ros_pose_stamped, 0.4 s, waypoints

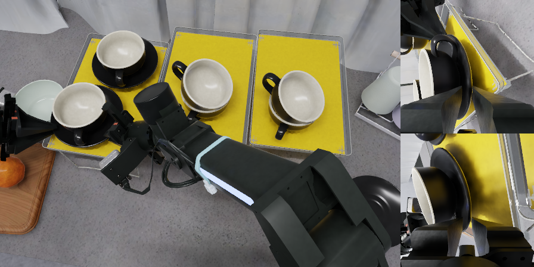R 431 178 165, 26 80 -54, -33 -45 -83, 13. L 447 305 168, 28 -79 -54, -29 47 -84, 14. Camera 149 -9 752, 43 1 -90, -2 -100 -2
right_pose: {position: {x: 0.4309, y: 0.1784, z: 0.1652}, orientation: {x: -0.852, y: 0.213, z: -0.035, w: 0.478}}
right_gripper: {position: 0.0132}
left_pose: {position: {x: 0.4470, y: 0.3052, z: 0.1678}, orientation: {x: -0.197, y: 0.855, z: -0.477, w: 0.054}}
left_gripper: {position: 0.0135}

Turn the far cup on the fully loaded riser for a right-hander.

right_pose: {position: {x: 0.4187, y: 0.1503, z: 0.1814}, orientation: {x: -0.862, y: 0.220, z: -0.064, w: 0.453}}
right_gripper: {position: 0.0123}
left_pose: {position: {x: 0.4540, y: 0.3157, z: 0.2111}, orientation: {x: -0.120, y: 0.889, z: -0.427, w: 0.111}}
left_gripper: {position: 0.0131}
